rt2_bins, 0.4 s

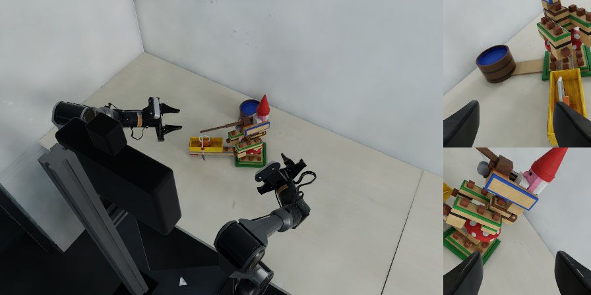R 303 -198 232, 74 61 -29, 65 -53 55, 57. L 326 212 176, 72 -61 -32, -69 -62 -37, 57. Camera -346 -411 1176, 51 33 -79, 53 -85 -1

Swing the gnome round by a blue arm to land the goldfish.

0 128 128 128 128 128 127 104 128 128 128 128 128 128 105
